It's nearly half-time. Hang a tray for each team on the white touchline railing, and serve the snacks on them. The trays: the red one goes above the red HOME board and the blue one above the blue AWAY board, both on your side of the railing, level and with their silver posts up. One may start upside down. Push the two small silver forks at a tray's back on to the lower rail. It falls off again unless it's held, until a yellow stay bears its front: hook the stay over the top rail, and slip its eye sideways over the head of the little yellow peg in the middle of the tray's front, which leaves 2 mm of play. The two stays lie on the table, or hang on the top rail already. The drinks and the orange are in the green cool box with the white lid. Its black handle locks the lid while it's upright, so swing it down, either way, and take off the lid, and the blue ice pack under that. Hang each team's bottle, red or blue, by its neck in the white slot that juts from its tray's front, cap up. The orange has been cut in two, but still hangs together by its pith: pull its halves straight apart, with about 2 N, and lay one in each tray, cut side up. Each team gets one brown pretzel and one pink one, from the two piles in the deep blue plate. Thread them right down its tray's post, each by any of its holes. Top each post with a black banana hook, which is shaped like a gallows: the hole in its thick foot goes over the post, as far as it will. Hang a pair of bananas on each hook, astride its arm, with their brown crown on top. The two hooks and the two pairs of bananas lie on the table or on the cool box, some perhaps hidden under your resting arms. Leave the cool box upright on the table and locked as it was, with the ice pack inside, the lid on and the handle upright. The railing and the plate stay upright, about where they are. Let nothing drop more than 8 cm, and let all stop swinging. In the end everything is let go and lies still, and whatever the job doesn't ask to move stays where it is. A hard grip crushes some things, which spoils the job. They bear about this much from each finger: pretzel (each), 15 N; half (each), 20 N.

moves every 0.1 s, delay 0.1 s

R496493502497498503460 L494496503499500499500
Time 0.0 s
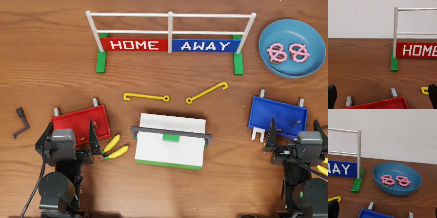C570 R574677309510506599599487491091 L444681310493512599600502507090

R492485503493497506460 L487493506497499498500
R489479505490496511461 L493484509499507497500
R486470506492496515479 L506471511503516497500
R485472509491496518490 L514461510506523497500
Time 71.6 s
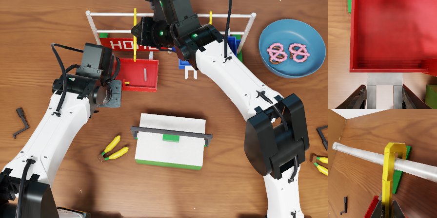C570 R479677370431559542572563530007 L462696336501593537600501494032

R501500498 L500485522507496498490
L500485522507496498490
L501485523507497498490
L501485521507497499490
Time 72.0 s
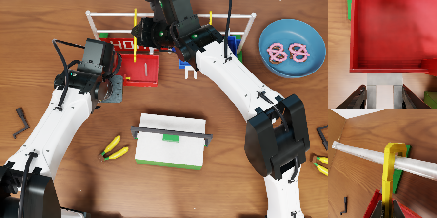C570 R479677369431559542572563529007 L463696339501592539600501496032

L500486517506497499490
L499486515506497499490
L499486514506498499490
L499485514506498499490
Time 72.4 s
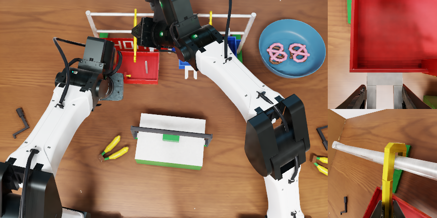C570 R479677369431559542572563529007 L463696340501592539600500496032

L499486514506498499490
L499488511505498499490
L499493506
L499497502
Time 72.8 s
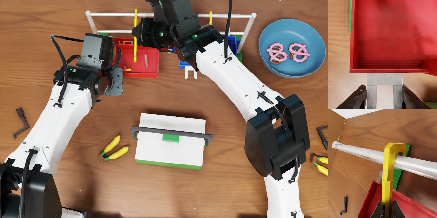C570 R479677369431559542572563529007 L463693343502590543600499497032

L499498501
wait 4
L502500503
L504501505501501501490
L504501505
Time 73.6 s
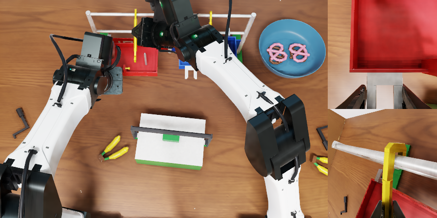C570 R479677369431559542572563529007 L463692344501590544600499498032

L503504504
L503505504
L503504503
L503503501
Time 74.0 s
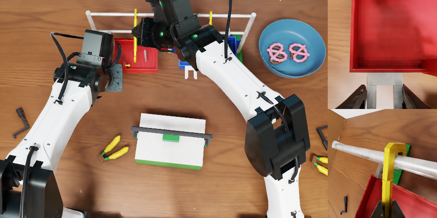C570 R479677369431559542572563529007 L463692346501589545600500499032

L503503500
L503503500
L502503500
L502503500
L502503499
L502502499
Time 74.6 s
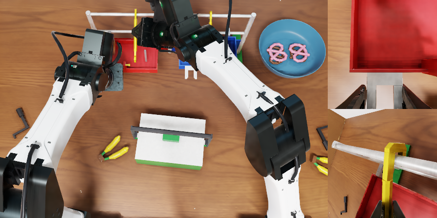C570 R479677369431559542572563529007 L463693346501589545600500499032

L502501499
L502501499
L502501499
hold
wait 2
